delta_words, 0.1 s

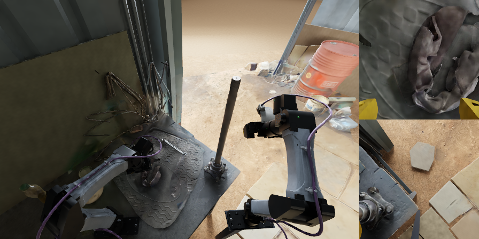R 333 559 418, -3 87 49, 100 1 3, 93. L -228 754 352, -11 95 28, 97 5 22, 62. Camera 871, -2 74 67, 100 3 0

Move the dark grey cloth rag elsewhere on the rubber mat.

L left 1 down 13 near 5 tipaway 1 cw 12 tipright 3 open 1
